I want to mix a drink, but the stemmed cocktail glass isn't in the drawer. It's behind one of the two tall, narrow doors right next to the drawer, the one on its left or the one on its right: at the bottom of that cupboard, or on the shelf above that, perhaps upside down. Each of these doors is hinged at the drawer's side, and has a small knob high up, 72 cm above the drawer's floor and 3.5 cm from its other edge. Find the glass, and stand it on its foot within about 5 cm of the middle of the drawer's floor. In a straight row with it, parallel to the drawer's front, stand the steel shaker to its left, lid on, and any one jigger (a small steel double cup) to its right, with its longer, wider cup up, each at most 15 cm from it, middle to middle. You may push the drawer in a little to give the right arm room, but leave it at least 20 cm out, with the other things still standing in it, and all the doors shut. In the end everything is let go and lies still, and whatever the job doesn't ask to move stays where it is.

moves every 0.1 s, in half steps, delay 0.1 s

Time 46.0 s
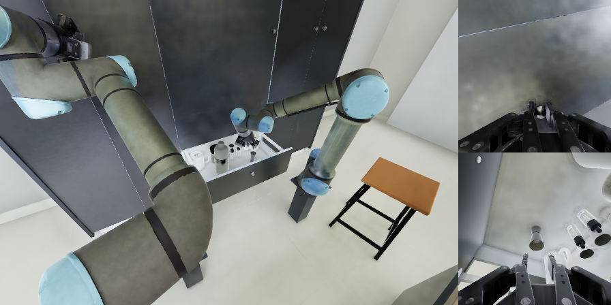C539 R533673469529587539419500559035 L384530407481526595472591469021

L524500478500502494490
L526500478500502494490
L526500478500502494490
L526500478500502494490
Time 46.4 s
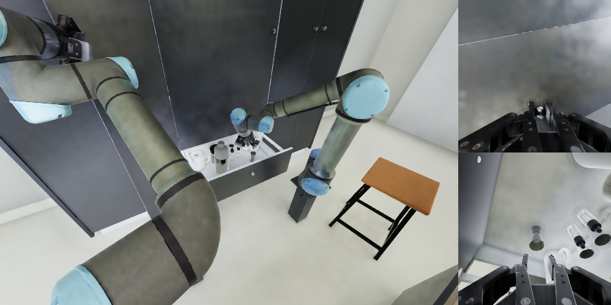C539 R533673469529587539419500559035 L389530403483526595475592470021

L528500479500502494490
L528500479500502494490
L527500481502502494490
L527500481
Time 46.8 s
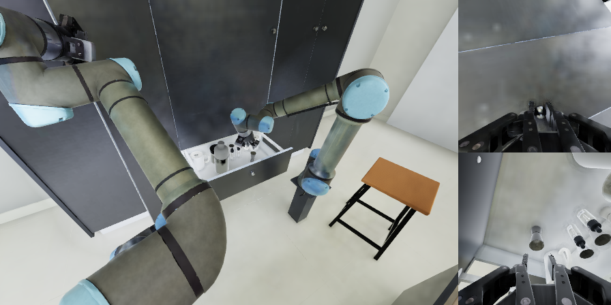C539 R533673469529587539419500559035 L394530399486526595479593471021

L529500482500502494490
L529502482500502494490
L528500484500502494490
L530500484500502494490
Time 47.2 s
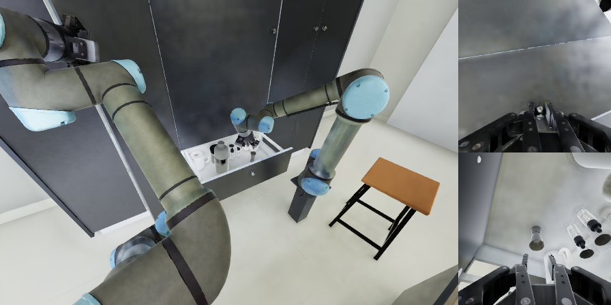C539 R533673469529587539419500559035 L400530396488526596481594473021

L522502488
L517502490
L509502495
L506502496
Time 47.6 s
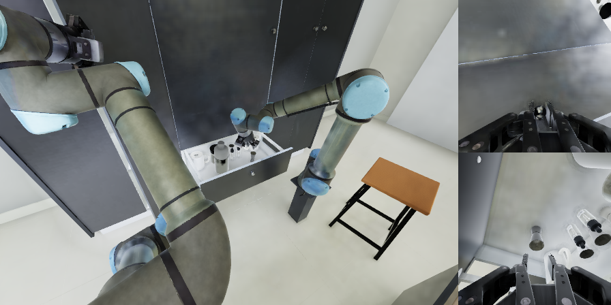C539 R533673469529587539419500559035 L403530395489526596483595472021

L503502497501500498514
L503502497501500498511
L499500487501498498511
L495498476500494500505
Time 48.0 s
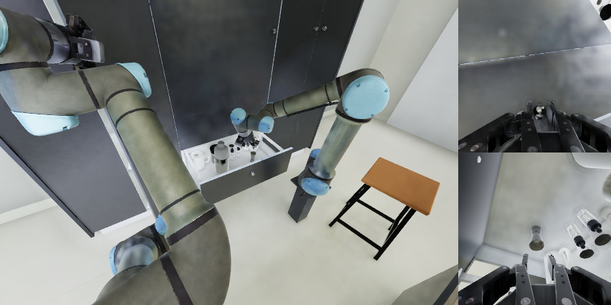C539 R533673469529587539419500559035 L403530394489526596484595473034

L493498469500492500500
L495496470500492500500
L496496472
L498496480500496500500
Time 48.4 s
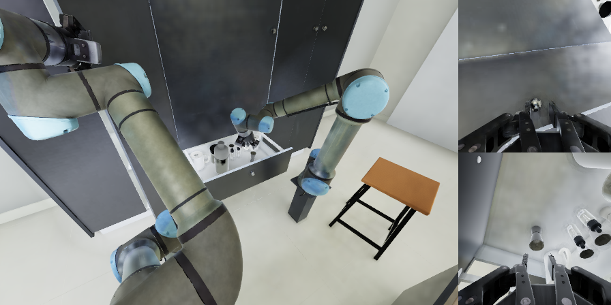C539 R533673469529587539419500559035 L402530389484526595486595472032

L499488482500496500500
L500482480500494500500
L497474475500492500500
L497476477500492500500
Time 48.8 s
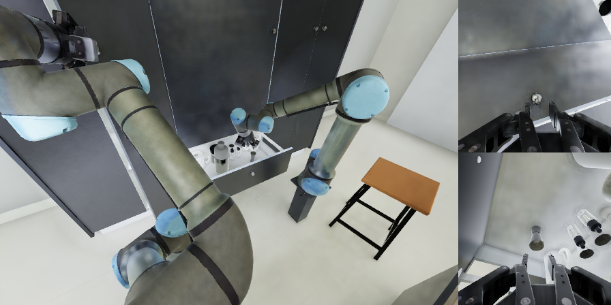C539 R533673469529587539419500559035 L401527385481526595487595471032

L497474477500494500500
L495474476500494500500
L498482484
L500492494
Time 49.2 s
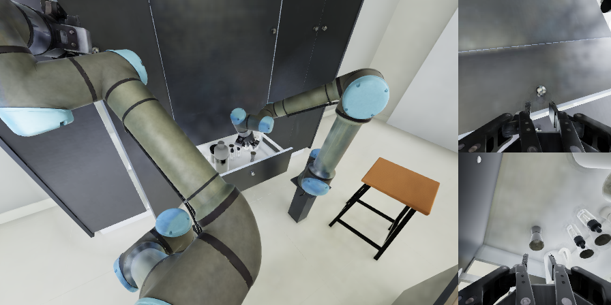C539 R533673469529587539419500559035 L401523381478526594488595471032

hold
hold
hold
hold
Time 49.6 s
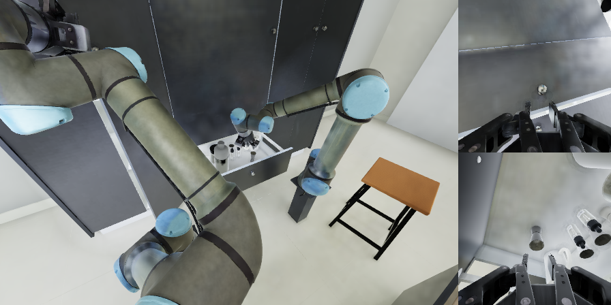C539 R533673469529587539419500559035 L401523381477526594488595470032

L471524497496490490500
L398596485482466460500
L315694451467432419500
L355658457475446435500
L361690414473434424500
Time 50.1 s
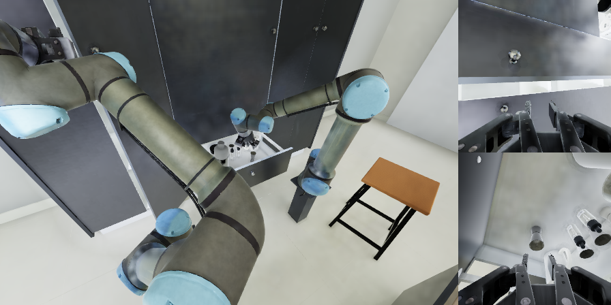C539 R533673469529587539419500559035 L377548375464550579533586460032

L378718371473424415500
L395690382476434427500
L444652390483446441500
L475604420489462459500
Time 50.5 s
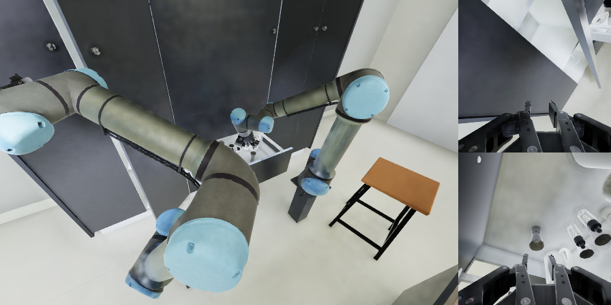C539 R533673469529587539419500559035 L361576358464573558574561470032

L481586431491468466500
L496522483497492492500
hold
hold
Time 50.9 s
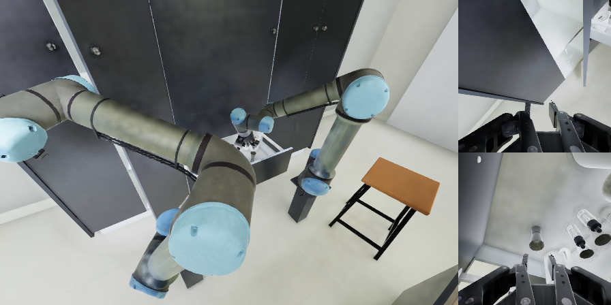C539 R533673469529587539419500559035 L358588348468581550586546480032

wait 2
L500524520503502488500
L506582568511504457500
L525654632517504412500
L557702675517498371500
L593710693508492347500
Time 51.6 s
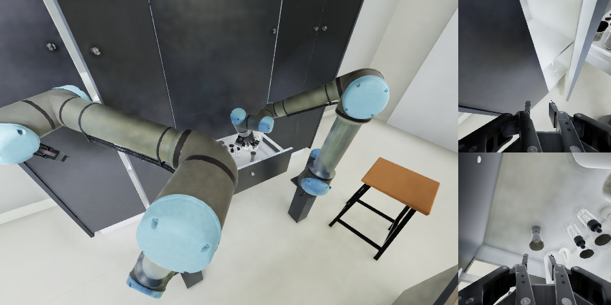C539 R533673469529587539419500559035 L361606364498583556597515480032

L617690681492484343500
L622654655477482354500
L603612617468482380500
L568570572474488422500
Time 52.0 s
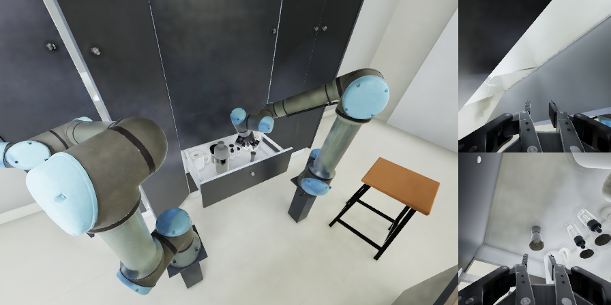C539 R533673469529587539419500559035 L381638395563555556570429492032

L530530532487494464500
L508508508497498492500
hold
hold
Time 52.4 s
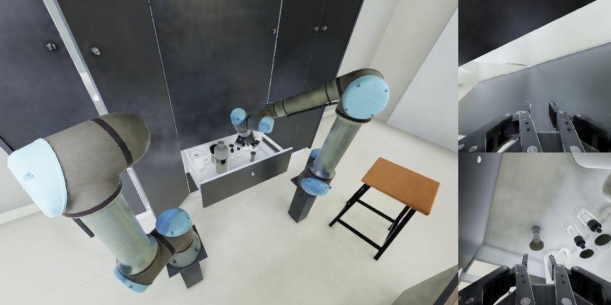C539 R533673469529587539419500559035 L387645401572543554550414501032

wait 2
L506500496
L514500493
L516500492
L516500494
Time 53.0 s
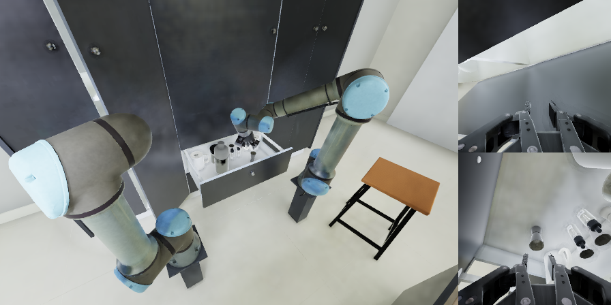C539 R533673469529587539419500559035 L388645401572543554550414501032

L511500494
L511500494
L511498494
L511498494
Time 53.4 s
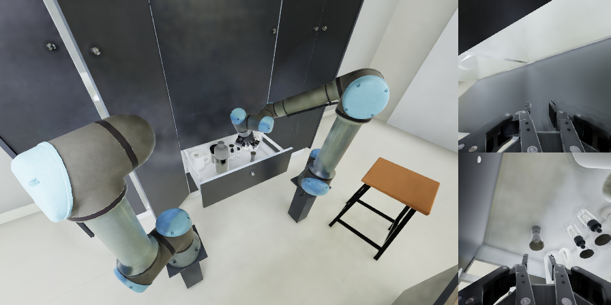C539 R533673469529587539419500559035 L391645399572543554550414501032

L511498494
L511500494
L515500491501502498500
L517500490
